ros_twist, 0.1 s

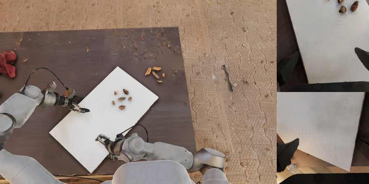R 270 200 32, 14 58 -80, -70 -52 -49, 100. L 507 286 29, 8 -70 -71, -80 -47 38, 100. Camera 48 26 1174, 42 -2 -91, -4 -100 1

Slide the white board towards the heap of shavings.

right_twist: {linear: {x: 0.007, y: 0.033, z: 0.000}, angular: {x: 0.01, y: -0.02, z: -0.19}}
right_gripper: {position: 0.100}
left_twist: {linear: {x: 0.023, y: -0.013, z: 0.000}, angular: {x: 0.02, y: -0.01, z: -0.19}}
left_gripper: {position: 0.100}
